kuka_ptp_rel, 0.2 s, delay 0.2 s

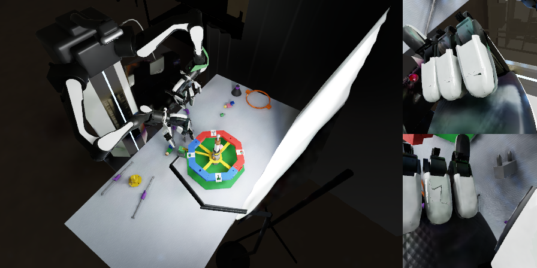R joints -36 -100 45 -106 -57 -34, 342 73 66, 45 -25 -85, -35 -93 9, 87, tips 36 123 70, 37 11 77, 23 74 8, 39 72 -5, 53 72 -17. L joints 102 -41 48 52 -74 127, 192 260 64, 25 -4 -97, -39 -92 -7, 25, tips 30 -99 71, 31 -47 73, 20 -74 9, 32 -73 -5, 47 -73 -20. Camera 792 -290 1024, -36 40 -84, 74 67 0

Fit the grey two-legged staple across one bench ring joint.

R: PTP_REL {A1 -2.59, A2 -4.25, A3 1.90, A4 -3.92, A5 -2.17, A6 1.87}
R: GRIP(39.8)
R: SET_thumb({thumb_x 1.2, thumb_y -8.7, thumb_z -0.5})
R: SET_index({index_x 1.2, index_y 9.4, index_z -1.2})
L: GRIP(31.1)
